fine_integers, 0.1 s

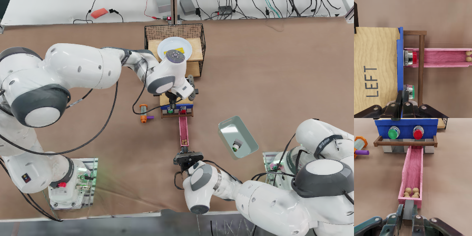R 94 -27 18, 80 6 -60, 7 -100 -1, 15. L 302 31 115, -3 5 -100, -100 -5 3, 0. Camera -185 17 1055, 40 -1 -91, -4 -100 -1
9448,-2688,1778,-27725,-896,-13920,1509,30180,3103,11505,-22589,21597,973,43

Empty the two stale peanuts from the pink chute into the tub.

8315,-2782,1986,-27989,-661,-13823,35,30186,3201,10705,-22546,21570,1026,0
